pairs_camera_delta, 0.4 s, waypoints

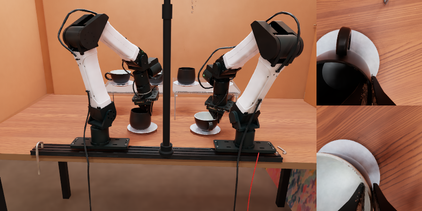R 247 59 1057, 4 82 57, 84 28 -46, 8. L -36 31 1077, 19 85 49, 96 -5 -29, 7. Camera 443, 0 -95 -31

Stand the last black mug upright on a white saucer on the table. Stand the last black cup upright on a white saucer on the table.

R: position x=+1 y=-3 z=+3 rotation rx=+1.1 ry=+0.7 rz=+0.2 grip=-8 | L: position x=+4 y=-6 z=+4 rotation rx=+1.9 ry=+1.1 rz=-0.3 grip=-7
